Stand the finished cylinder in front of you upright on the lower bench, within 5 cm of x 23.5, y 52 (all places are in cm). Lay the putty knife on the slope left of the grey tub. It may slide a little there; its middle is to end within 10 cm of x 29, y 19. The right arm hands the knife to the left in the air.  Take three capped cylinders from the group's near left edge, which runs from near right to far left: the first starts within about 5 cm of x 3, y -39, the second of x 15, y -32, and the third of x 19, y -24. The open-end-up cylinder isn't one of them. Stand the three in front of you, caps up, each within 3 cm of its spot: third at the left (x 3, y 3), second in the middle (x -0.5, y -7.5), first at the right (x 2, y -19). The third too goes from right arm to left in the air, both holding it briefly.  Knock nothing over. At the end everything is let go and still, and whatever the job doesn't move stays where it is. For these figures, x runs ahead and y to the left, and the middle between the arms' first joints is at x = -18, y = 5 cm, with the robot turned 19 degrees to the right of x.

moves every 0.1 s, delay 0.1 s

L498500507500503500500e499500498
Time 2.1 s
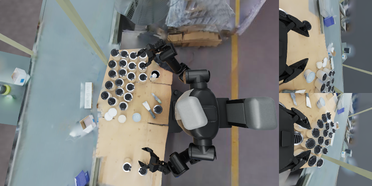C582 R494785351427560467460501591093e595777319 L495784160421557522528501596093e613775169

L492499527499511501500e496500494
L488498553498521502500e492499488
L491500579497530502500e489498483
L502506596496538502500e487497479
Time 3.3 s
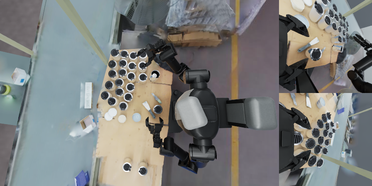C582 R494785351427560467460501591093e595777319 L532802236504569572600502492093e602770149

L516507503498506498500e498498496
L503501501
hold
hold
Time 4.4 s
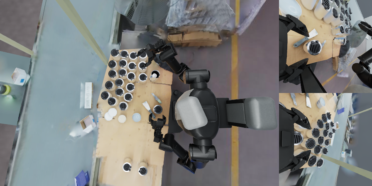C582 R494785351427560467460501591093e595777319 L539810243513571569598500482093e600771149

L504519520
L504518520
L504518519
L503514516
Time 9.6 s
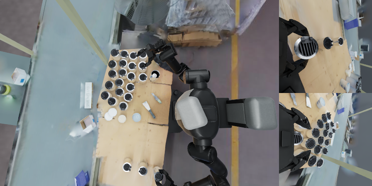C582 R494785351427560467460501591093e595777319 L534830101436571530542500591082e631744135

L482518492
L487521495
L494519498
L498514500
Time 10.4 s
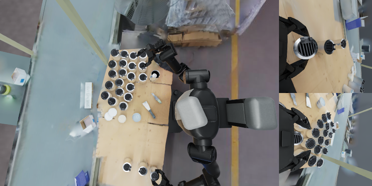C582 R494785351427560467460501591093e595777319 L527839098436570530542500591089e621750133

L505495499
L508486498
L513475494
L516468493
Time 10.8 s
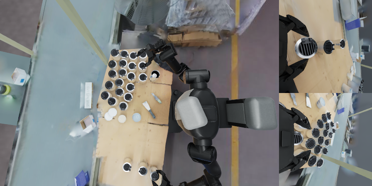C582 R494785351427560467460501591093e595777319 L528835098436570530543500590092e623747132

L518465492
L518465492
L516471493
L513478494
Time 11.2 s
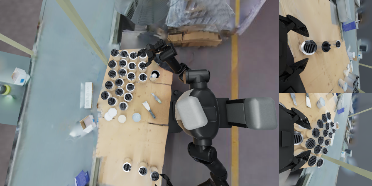C582 R494785351427560467460501591093e595777319 L534821095436570530543500590092e630740132

L508490497
L504498498
L502502500
L502502500
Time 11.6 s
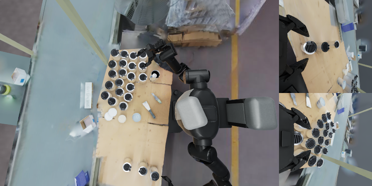C582 R494785351427560467460501591093e595777319 L536817094436571530543500590092e633738132

L502502500
L502502500
L502502500
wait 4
R498500496500499500500e499500500
R492502486501495500500e497500501
R483504472501489501500e493500503
R476505457502483501500e488499505
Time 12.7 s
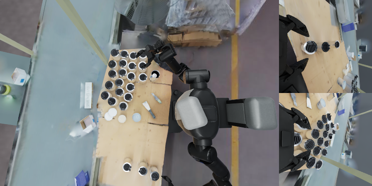C582 R492785347429560464455500589093e594777319 L537817094436571530542500591092e633738133

R473507443502478501500e485499506
R473509430503474501500e483499506
R478513421503471501500e482498506
R485516413504469501500e481497507
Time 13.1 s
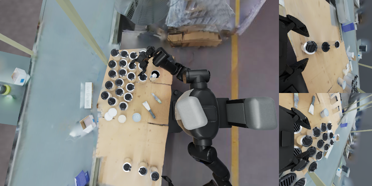C582 R482788324442561445429496570093e588777321 L537817094436571530542500591092e633738133

R494520410505467500500e481497507
R506523408505466500500e480496507
R517527411504465499500e481496506
R529532418505466499500e482495506
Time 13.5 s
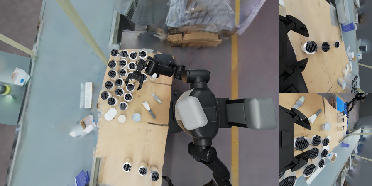C582 R481796288472564429405491530093e581776324 L537817094436571530542500591092e633738133

R538534427505467498500e484495507
R546536437505468497500e485495506
R550537450505470497500e486495506
R552537461505473497500e489495506
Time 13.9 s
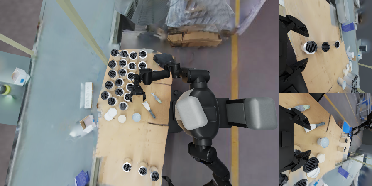C582 R496810259507569428402493484093e575774326 L537817094436571530542500591092e633738133

R550535473504477496500e491496506
R546530482503480496500e492496505
R538525489503484497500e494497504
R528518494503489498500e496497503
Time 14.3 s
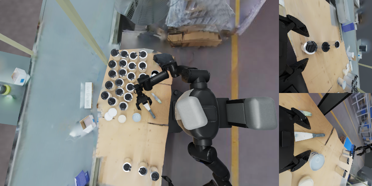C582 R515823249532572438411499454093e571772328 L537817094436571530542500591092e633738133

R517511497502494498500e497498503
R507505500e499499502
hold
hold
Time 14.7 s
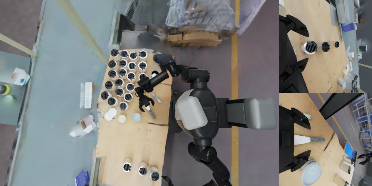C582 R522826248538572442415502447093e570772329 L537817094436571530542500591092e633738133

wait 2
R502503497500500500489
R504507493500499500489
R506509491500499500480
R506509491500499500485e494496505
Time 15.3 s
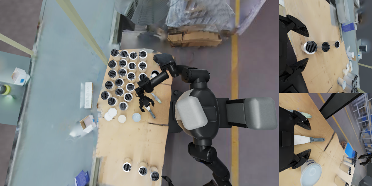C582 R522828246538573443416502446083e570772329 L537817094436571530542500591092e633738133

R506509491499499500480e493495507
R506510494501499500486
R506510492500500500480
R506509491500500500486
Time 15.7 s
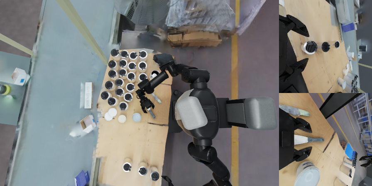C582 R524832243538572443416501446062e569771329 L537817094436571530542500591092e633738133

R507509493500500500484
R506508493500500500490e497499500
R504505496500500499460e496498502
R501502499500499499463
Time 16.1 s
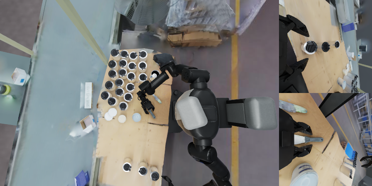C582 R527835240538572442416501446042e569771329 L537817094436571530542500591092e633738133

R499501500500500500472
R500501500500500500478
R501501499500500500478
R501501499500500500478
R501496500
R501491500
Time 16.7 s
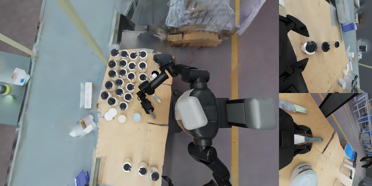C582 R526835240539572442416502446032e568771329 L537817094436571530542500591092e633738133

R500487499
R498485498500501501490
R498485498500503501490e500496508
R498486497500504500490e501496509
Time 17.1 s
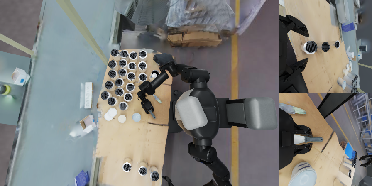C582 R526831240537573442415502447032e569771330 L537817094436571530542500591092e633738133

R498487497500505500490
R497486494499506501490
R497487494499508501490
R496487494500509501490
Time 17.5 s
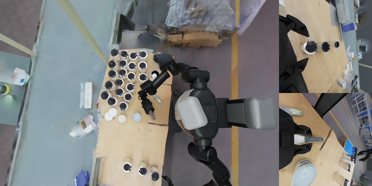C582 R525826238532573439411502455032e570770332 L537817094436571530542500591092e633738133

R496487494500509501490
R495487493499509501490
R496487492499510501490
R496486492499510501490
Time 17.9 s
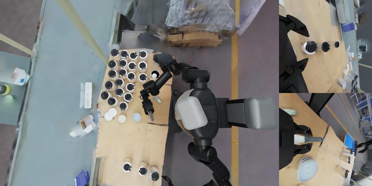C582 R523822236523574436405501468032e574771332 L537817094436571530542500591092e633738133

R496486491499509501490
R495487492499509501490
R496487492499508500490
R497489494499508500490
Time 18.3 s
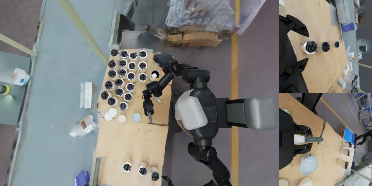C582 R521818234513574434402501481032e577773331 L537817094436571530542500591092e633738133

R498492496499504501490
R501496498
R500498499
R500498499
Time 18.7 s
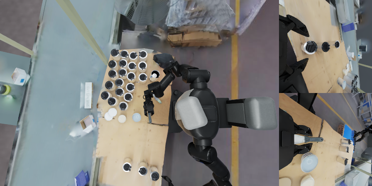C582 R521816233509573433401500486032e579773330 L537817094436571530542500591092e633738133

R500498499
R500498499
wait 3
L497502508500502500500e499502500
L489510529502507498500e496506501
L478517559504513496500e491512501
L468520587506519495500e486517501
L465517608506525496500e481521501
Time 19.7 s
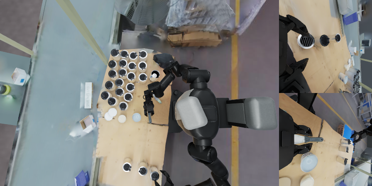C582 R520816233509573433401500486032e579773330 L533823109444573540553494585092e631741133

L467510622505528496500e477523501
L472500628503530498500e475523502
L478488628501531501500e473523502
L486478620499529502500e471521503
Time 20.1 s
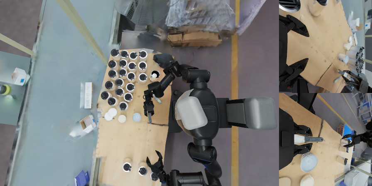C582 R520816233509573433401500486032e579773330 L522827156468574560580487558092e622750134

L493470610499527505500e471519502
L498464597499524507500e472516502
L505465580498520507500e475513502
L507466564499516507500e479510502
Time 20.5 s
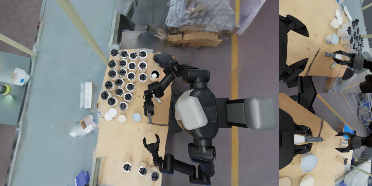C582 R520816233509573433401500486032e579773330 L521817196487574565596493528092e612757135

L507472546500512506500e484507501
L504482527500507504500e489503500
L501492511499503502500e495501499
L500498502
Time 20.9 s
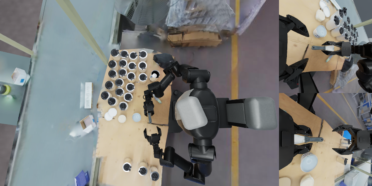C582 R520816233509573433401500486032e579773330 L523808212491574566599499514092e606759136

hold
hold
hold
L499505505500500500481
